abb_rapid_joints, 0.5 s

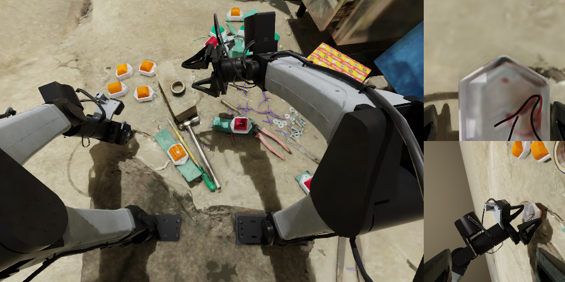R joints 12 102 74 -14 -65 57, 387 52 220, 12 95 -28, -15 -27 -95, 66. L joints 31 93 52 -32 11 43, 299 324 40, 34 -2 -94, -23 -97 -6, 89. Camera 62 -2 563, 37 0 -93, 1 -100 1
T_ROB_R: MoveAbsJ [12.2,102.4,73.8,-14.0,-64.8,56.6], vmax, fine, tool0;
T_ROB_R: g_MoveTo 66.1;
T_ROB_L: MoveAbsJ [30.5,93.4,52.4,-32.5,11.0,42.5], vmax, fine, tool0;
T_ROB_L: g_MoveTo 89.1;

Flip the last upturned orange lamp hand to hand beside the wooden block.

T_ROB_R: MoveAbsJ [11.5,102.8,77.9,-25.3,-64.4,60.7], vmax, fine, tool0;
T_ROB_R: g_MoveTo 65.6;
T_ROB_L: MoveAbsJ [29.6,95.2,52.5,-32.1,10.6,41.8], vmax, fine, tool0;
T_ROB_L: g_MoveTo 15.3;
